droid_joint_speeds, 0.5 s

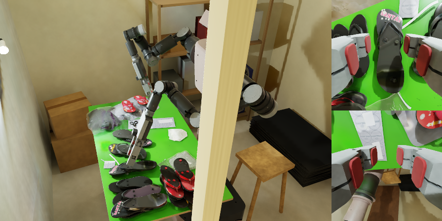R joints -34 77 -123 99 80 -127 -93, 299 -271 150, -26 28 -92, -34 -92 -19, 47. L joints -134 -117 150 -67 0 104 -45, 554 168 79, 45 12 -89, -26 -93 -25, 77. Camera 746 1242 1120, -28 -78 -56, -94 34 0

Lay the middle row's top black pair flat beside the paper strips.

[0.00, 0.00, 0.00, 0.00, 0.00, 0.00, 0.00, 0.57, -0.10, -0.03, -0.06, -0.03, -0.05, 0.09, 0.04, 0.28]
